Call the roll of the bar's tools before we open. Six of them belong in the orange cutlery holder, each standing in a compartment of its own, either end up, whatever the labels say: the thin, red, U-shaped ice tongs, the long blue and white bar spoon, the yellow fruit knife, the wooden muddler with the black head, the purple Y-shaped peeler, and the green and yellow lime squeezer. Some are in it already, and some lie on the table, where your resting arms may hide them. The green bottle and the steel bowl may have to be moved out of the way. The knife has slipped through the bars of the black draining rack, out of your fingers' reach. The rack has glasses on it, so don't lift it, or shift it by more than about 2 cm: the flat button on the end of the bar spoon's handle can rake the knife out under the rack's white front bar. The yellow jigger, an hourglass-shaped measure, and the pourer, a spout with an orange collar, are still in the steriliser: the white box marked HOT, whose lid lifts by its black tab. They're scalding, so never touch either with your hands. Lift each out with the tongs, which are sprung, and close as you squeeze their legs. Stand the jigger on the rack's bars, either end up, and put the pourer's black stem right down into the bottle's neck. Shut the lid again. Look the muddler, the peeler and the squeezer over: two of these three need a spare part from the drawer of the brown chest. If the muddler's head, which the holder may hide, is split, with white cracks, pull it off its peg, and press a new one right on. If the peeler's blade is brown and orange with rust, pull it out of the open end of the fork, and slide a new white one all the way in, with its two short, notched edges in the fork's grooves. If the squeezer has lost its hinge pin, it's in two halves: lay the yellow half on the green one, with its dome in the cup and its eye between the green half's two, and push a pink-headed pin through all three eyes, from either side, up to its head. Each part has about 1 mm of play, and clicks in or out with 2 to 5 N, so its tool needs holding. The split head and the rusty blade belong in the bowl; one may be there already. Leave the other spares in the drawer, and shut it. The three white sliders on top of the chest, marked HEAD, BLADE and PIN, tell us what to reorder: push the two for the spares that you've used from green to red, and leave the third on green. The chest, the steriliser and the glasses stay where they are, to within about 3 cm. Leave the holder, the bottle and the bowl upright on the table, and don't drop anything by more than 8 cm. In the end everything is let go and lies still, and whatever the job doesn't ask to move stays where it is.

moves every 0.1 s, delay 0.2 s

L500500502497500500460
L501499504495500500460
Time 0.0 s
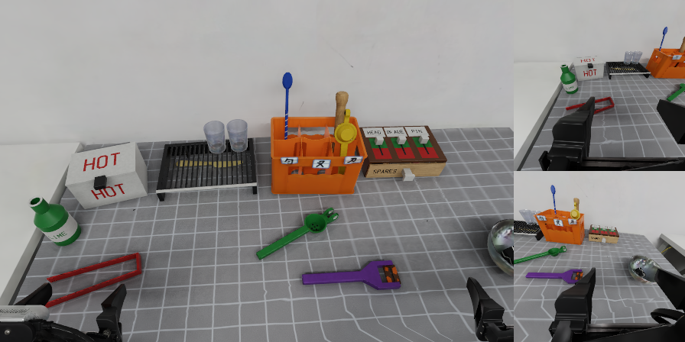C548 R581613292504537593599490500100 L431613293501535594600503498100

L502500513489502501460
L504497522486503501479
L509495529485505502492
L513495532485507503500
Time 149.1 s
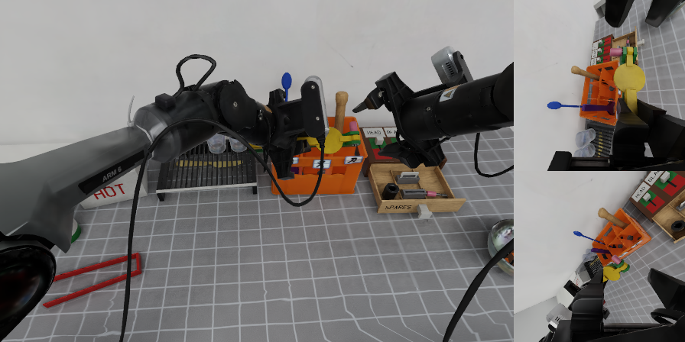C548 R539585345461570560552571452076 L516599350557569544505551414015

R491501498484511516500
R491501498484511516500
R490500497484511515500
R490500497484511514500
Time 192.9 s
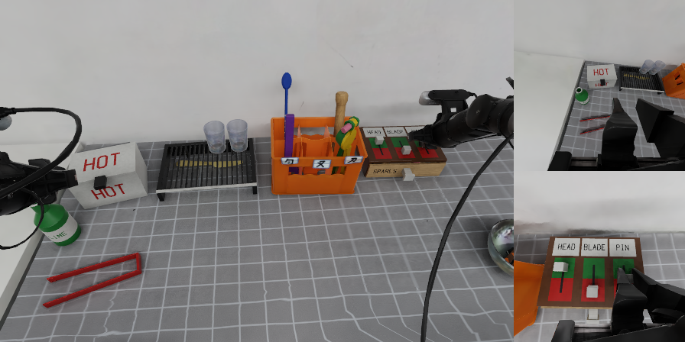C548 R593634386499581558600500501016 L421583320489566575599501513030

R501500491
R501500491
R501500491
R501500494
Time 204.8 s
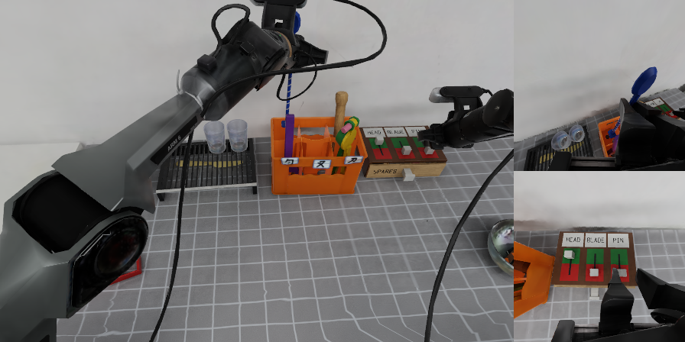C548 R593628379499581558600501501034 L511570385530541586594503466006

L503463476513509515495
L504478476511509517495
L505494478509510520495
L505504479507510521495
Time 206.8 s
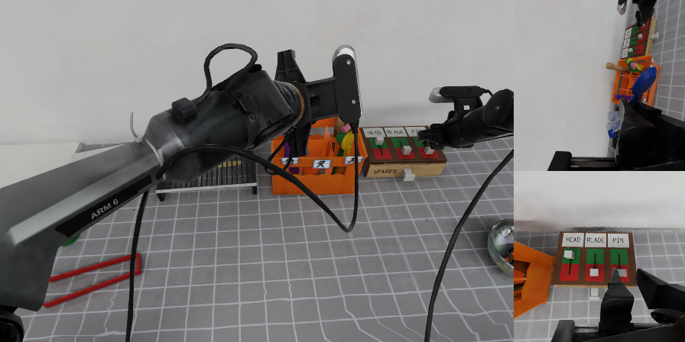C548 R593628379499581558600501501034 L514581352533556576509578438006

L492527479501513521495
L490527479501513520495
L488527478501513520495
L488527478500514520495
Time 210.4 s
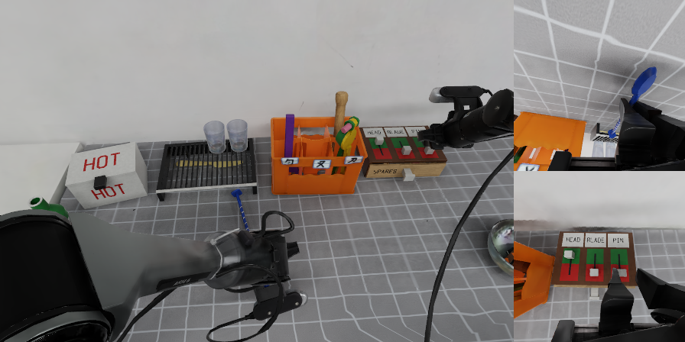C548 R593628379499581558600501501034 L491647318492591542403503474006

L498503498
L499501499
hold
hold
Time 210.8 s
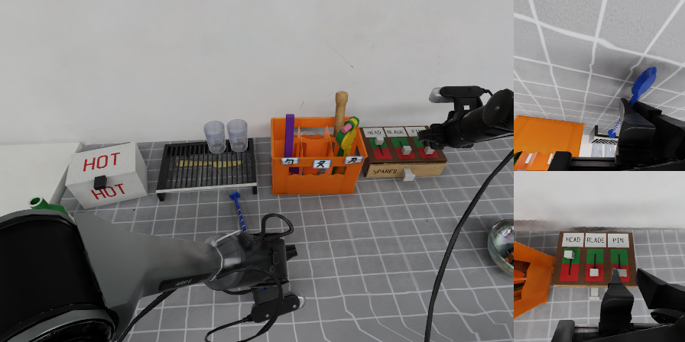C548 R593628379499581558600501501034 L490649317490591541403501474006

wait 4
L498501502498500505495
L496501503496499511495
L495500508495499514495
L492499511494498515495
L490498517495498511495
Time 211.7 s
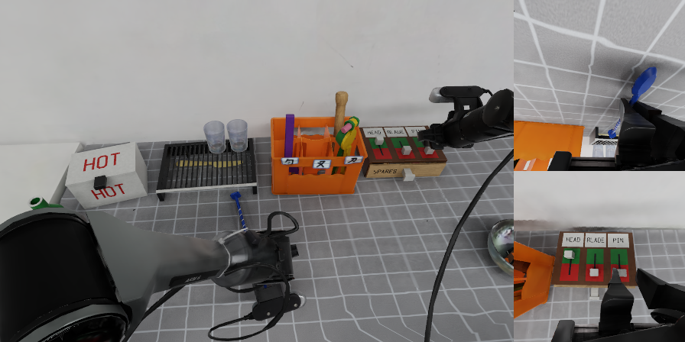C548 R593628379499581558600501501034 L490650318485591539403495474006

L489498522497498506495
L487497526498498503495
L488496528
L488496529
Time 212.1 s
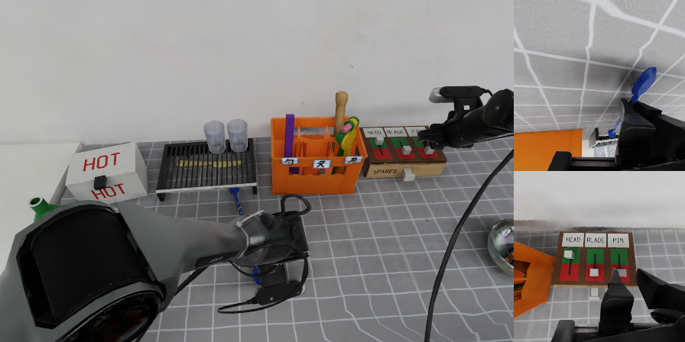C548 R593628379499581558600501501034 L488649324476590536405484474006

L489494529
L489494529
L490495528
L490496526
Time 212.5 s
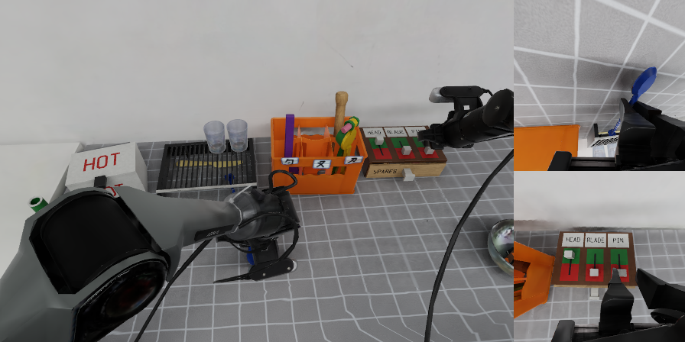C548 R593628379499581558600501501034 L485649333475590535405484474006

L490496525
L490496524
L490495524
L491495525500499501495
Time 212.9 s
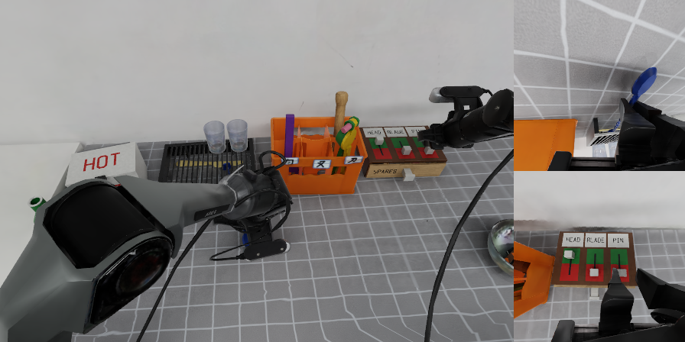C548 R593628379499581558600501501034 L483649342475590535405483474006

L491495525
L489497521
L487497517499497500495
L484498510498495499495
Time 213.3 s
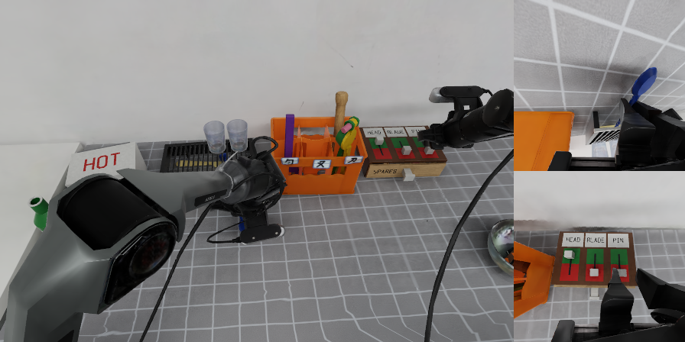C548 R593628379499581558600501501034 L480648350474590535405483474006

L482499506498493499495
L486499502498495499495
L487500501498495500495
L488500500498495500495
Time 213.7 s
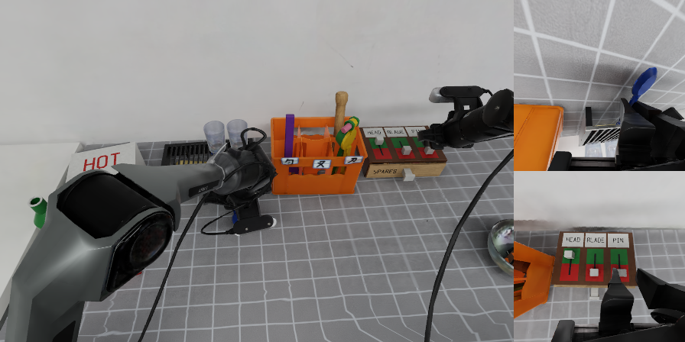C548 R593628379499581558600501501034 L476649353474591533406483470006

L487500500498495500495
L488501500498495500495
L488501499497495500495
L488501498497495500495
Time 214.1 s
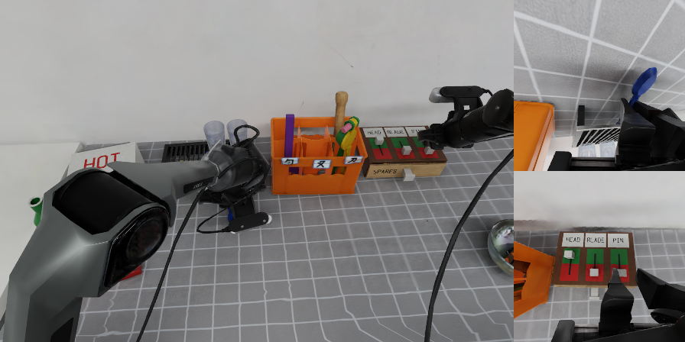C548 R593628379499581558600501501034 L473649354473591532407484467006

L488501499497496500495
L491500499498497500495
L493500499498497500495
L495500498
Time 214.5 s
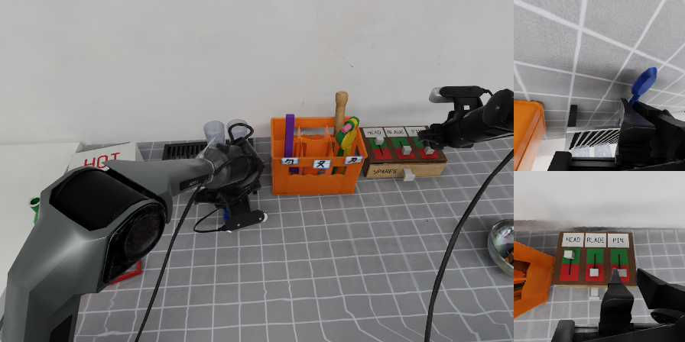C548 R593628379499581558600501501034 L470649354472591530408483464006

L496500498
L496500498
L496500498
L496500498
L497500498
L498500499
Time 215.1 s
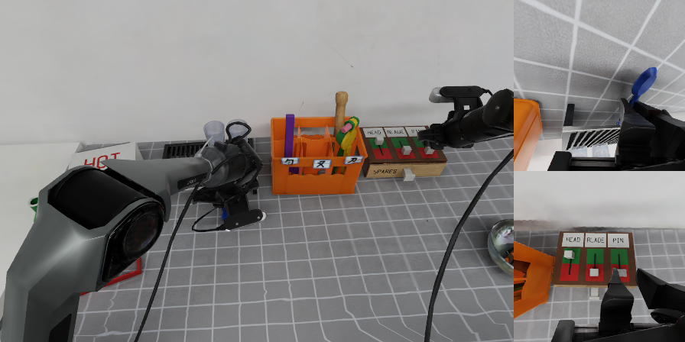C548 R593628379499581558600501501034 L470649354472591529408483463006

hold
hold
hold
hold
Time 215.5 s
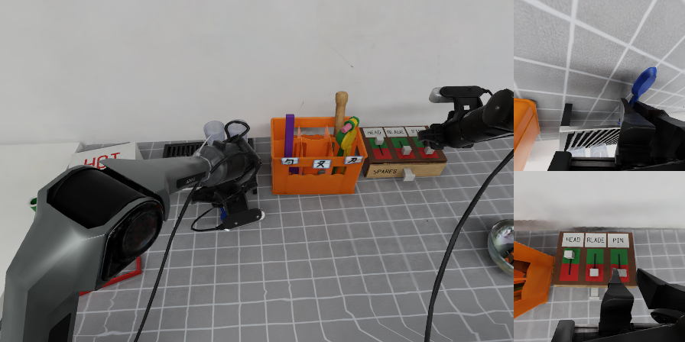C548 R593628379499581558600501501034 L469649354471592528409483463006

L502501496
L503501492500501499495
L504501486
L504501482
L506501476
L508501471
L509501468
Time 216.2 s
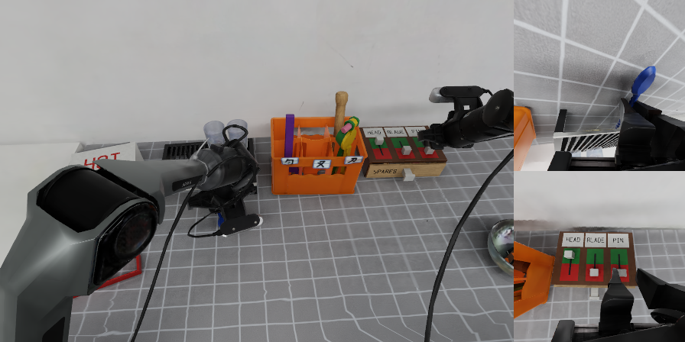C548 R593628379499581558600501501034 L468650349471592526409482462006

L509501468
L508501468
L508501467
L508501467
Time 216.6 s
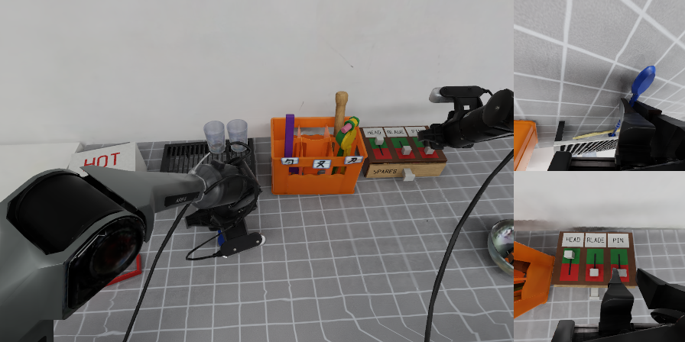C548 R593628379499581558600501501034 L469650338471592525410482461006

L508501467
L508501468501502499495
L508502467
L508501467
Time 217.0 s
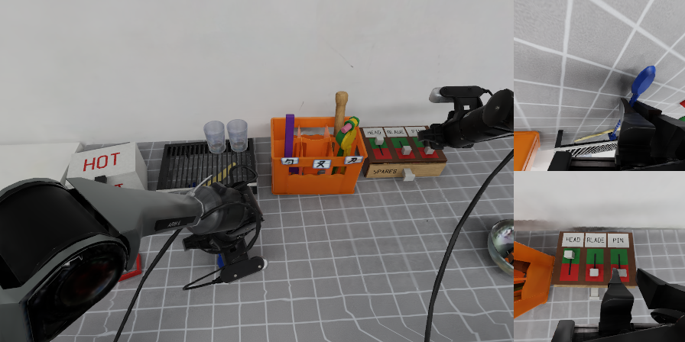C548 R593628379499581558600501501034 L469650327470592526410482461006

L508501467502502499495
L507501478502502498495
L507501482501502498495
L507501483501503498495
